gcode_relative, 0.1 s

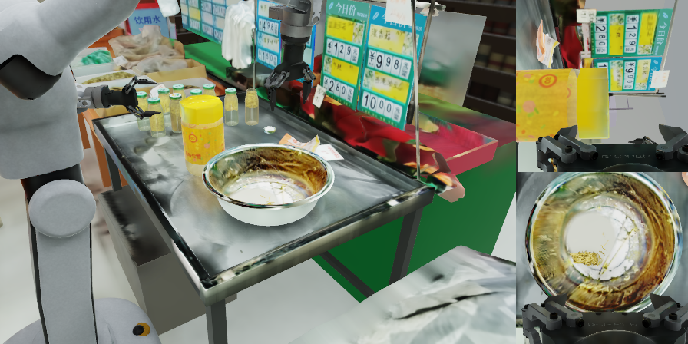R 574 -215 342, 0 9 -100, 100 4 0, 102. L 376 249 268, 81 -58 2, -3 0 100, 101. Camera -8 -1005 702, 46 74 -49, 85 -53 0

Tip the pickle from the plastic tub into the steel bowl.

M2
